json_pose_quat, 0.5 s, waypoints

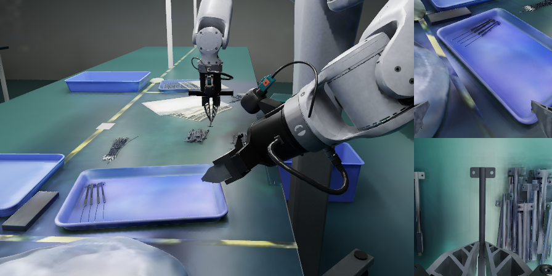R 301 -101 66, 0 1 -100, 100 0 0, 3. L 238 503 162, 69 -40 -61, -47 -88 4, 83. Camera 221 1009 398, 8 -94 -34, -100 -8 -1
{"right": {"position": [0.301, -0.101, 0.066], "rotation": [0.003, -0.707, -0.707, -0.003], "gripper": 0.003}, "left": {"position": [0.238, 0.503, 0.162], "rotation": [0.126, 0.871, -0.211, 0.426], "gripper": 0.083}}

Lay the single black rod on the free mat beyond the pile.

{"right": {"position": [0.387, -0.105, 0.039], "rotation": [0.000, -0.708, -0.706, -0.003], "gripper": 0.000}}
